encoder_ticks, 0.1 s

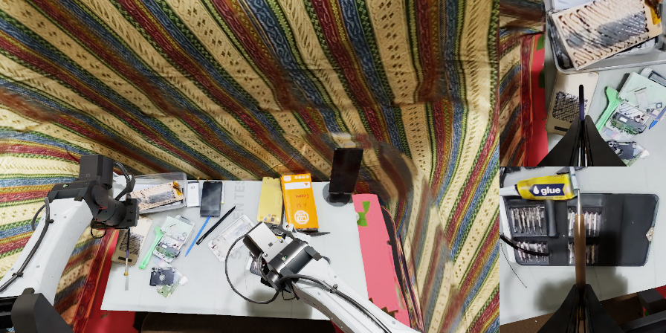R joints 38 81 53 -59 8 57, 201 -124 81, 13 -7 -99, -34 -94 3, 8. L joints 2 101 77 -56 1 3, 362 263 98, 19 -1 -98, -1 -100 1, 5. Camera 64 -49 847, 50 -1 -87, -6 -100 -3
2476,2969,2656,1373,2138,2699,8,2076,3193,2927,1412,2058,2080,5

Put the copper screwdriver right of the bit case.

2373,2884,2599,1380,2123,2525,0,2076,3193,2927,1412,2058,2080,0
